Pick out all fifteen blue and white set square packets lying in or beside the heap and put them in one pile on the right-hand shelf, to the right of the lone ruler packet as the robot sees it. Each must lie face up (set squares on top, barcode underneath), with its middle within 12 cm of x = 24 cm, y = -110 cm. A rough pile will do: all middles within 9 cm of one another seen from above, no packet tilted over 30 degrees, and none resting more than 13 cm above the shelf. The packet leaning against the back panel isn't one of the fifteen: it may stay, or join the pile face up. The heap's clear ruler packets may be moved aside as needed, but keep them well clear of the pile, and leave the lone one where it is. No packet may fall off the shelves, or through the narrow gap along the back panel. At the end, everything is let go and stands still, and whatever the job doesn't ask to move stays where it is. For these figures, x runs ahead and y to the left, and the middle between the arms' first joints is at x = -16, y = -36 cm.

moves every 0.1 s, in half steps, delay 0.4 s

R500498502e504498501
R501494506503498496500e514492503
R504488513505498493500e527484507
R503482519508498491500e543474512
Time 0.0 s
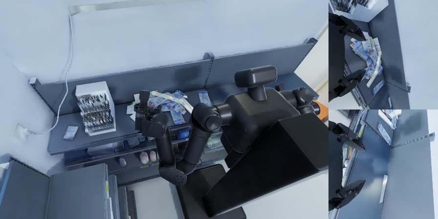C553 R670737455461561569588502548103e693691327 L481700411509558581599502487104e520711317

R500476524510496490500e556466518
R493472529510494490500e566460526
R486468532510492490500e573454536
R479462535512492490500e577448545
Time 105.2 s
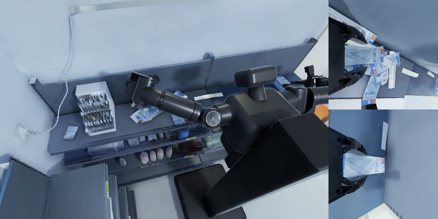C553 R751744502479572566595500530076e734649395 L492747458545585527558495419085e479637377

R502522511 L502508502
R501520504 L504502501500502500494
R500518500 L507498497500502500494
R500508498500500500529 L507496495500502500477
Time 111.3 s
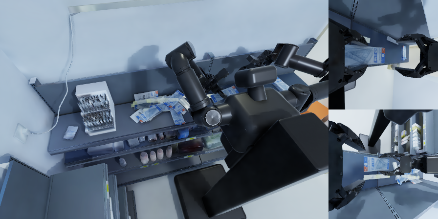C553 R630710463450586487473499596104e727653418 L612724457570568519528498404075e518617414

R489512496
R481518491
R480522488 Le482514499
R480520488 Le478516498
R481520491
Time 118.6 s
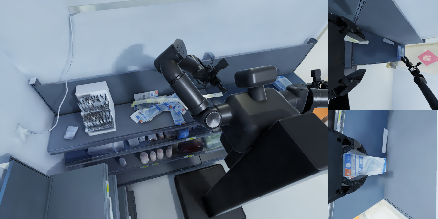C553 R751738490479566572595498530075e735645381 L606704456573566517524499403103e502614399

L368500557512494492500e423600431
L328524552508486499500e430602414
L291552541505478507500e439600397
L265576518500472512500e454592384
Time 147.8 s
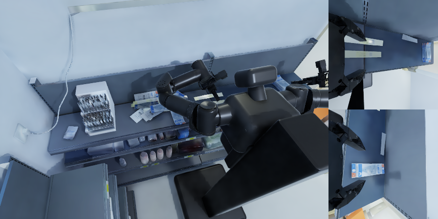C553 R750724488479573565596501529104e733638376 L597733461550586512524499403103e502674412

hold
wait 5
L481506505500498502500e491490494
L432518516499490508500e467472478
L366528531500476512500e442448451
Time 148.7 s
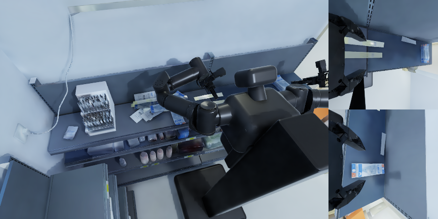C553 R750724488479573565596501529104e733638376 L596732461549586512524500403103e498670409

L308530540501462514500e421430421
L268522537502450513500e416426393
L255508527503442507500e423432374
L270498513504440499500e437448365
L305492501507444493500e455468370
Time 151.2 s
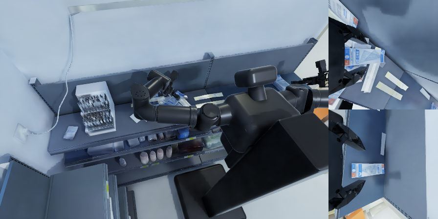C553 R750724488479573565596501529104e733638376 L520744465529588536579499439086e476654371

L505526497
L503526496
L500524498
L498520498
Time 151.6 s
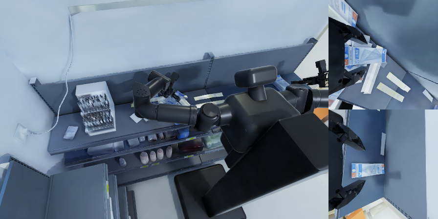C553 R750724488479573565596501529104e733638376 L521748465529589534580497440086e476654373

L500514498
L500510498
L504504499500500500494
L506500499500500500494
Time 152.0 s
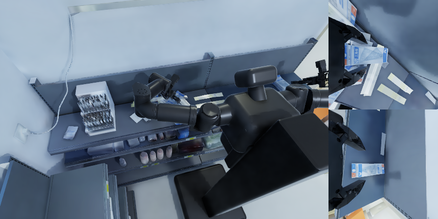C553 R750724488479573565596501529104e733638376 L522752465529590534580497440086e477655375

L509498496500502500477
L507496495500502500480
L503498496498500500485
L498500498498498500487
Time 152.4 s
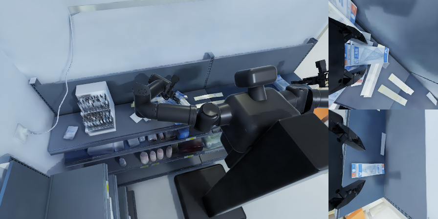C553 R750724488479573565596501529104e733638376 L522753464529590534580497441082e477656375

L498492500500500502487
L498482500500500502487
L500462500
L500448498
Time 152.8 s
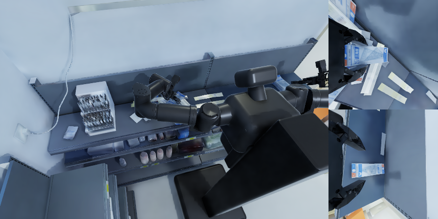C553 R750724488479573565596501529104e733638376 L523752463529590533580496440076e477655374

L504432487
L507424473
L506422465
L507422461
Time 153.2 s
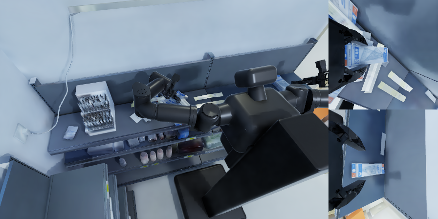C553 R750724488479573565596501529104e733638376 L523747463529590533580496440076e476654372

L504452478
L498480498
hold
hold
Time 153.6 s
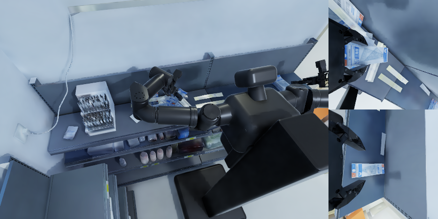C553 R750724488479573565596501529104e733638376 L525733454529590532580495440076e475651367

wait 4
L515500509502504500490e500498510
L554500528506516499490e505496538
L615502547511532496490e512496577
L678506551514544490490e525502608
L729506536515554482490e538514627
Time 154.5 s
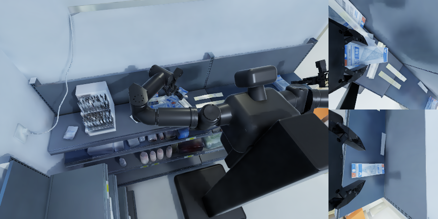C553 R750724488479573565596501529104e733638376 L525730455529590533580497440076e476650367

L763502509514558476490e553526632
L773494476511556472490e565538626
L753486452508552469490e568544608
L703480444505540470490e559540580
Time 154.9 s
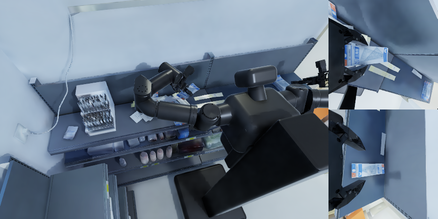C553 R750724488479573565596501529104e733638376 L557729465543583534560501420076e480651383

L628486456502524480490e540528548
L555496477499510492490e518514522
L516500493
L504500501
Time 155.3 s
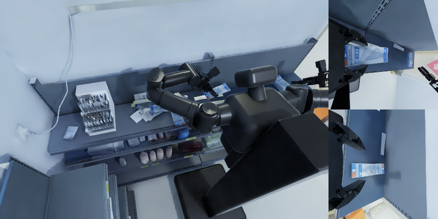C553 R750724488479573565596501529104e733638376 L605725459569569521530499405076e490657402

hold
hold
L504500499
hold
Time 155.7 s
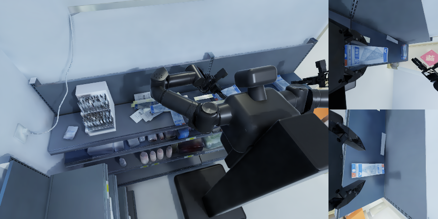C553 R750724488479573565596501529104e734638377 L612725457572567518526498403076e493659407

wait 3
R455506510497488504500e502506511
R338516529492456509500e508520536
R195516536487416516500e509538571
R274502526494440513500e506528554
R245482496496426509500e502532567
R177468443494390499500e494542599
R243464459497416504500e494534580
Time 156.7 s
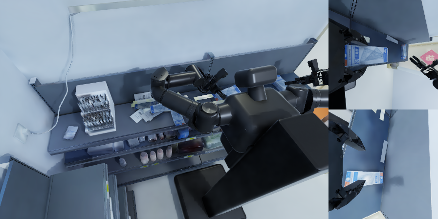C553 R720728491458576550583509556104e734641382 L612725457572567518526498403076e494659407

R294450436505422495500e486528579
R295446398512404480500e474532597
R279422383519396483500e463532611
R361434414523424484500e464520587
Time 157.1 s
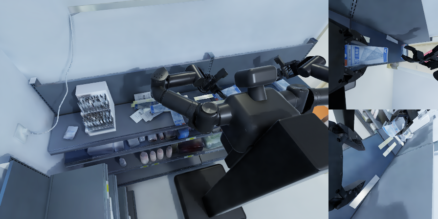C553 R668723485436575515538514591104e733648399 L612725457572567518526498403076e494659407

R424456450518456489500e476510553
R467482478509482497500e490506523
R493494495
hold
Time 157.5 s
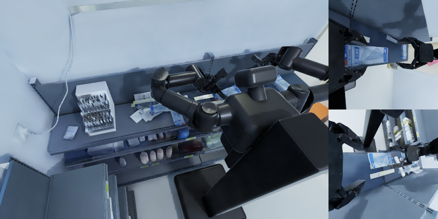C553 R634713465448584486480503598104e729653414 L612725457572567518526498403076e494659407

hold
hold
hold
R494506499
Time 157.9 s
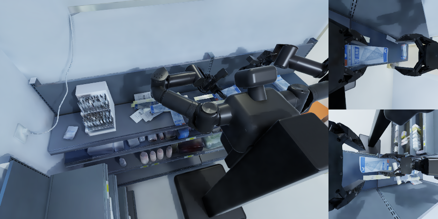C553 R630711462450586486472500596104e727654419 L612725457572567518526498403076e494659407

R489512496
R481518494
R479520492
R481518492
R481520492
R479522492
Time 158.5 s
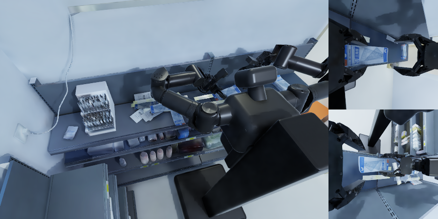C553 R628712462450586486472500596104e726655420 L612725457572567518526498403076e494659407

R481520491
R481518492
R481520492
R481518492
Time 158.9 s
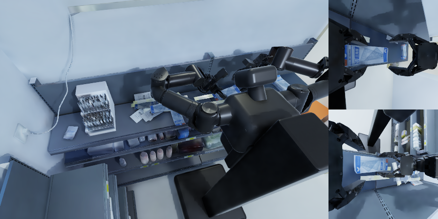C553 R624716461450586486472500596104e725656422 L612725457572567518526498403076e494659407

R481520492
R479520492
R481520491
R485516493
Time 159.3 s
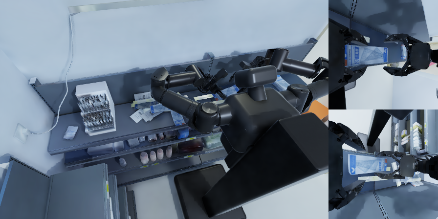C553 R620720459450585486472500596104e723658425 L612725457572567518526498403076e494659407

R487516496
R492512497498500498460
R498508498500500498460
R500504502500500500464
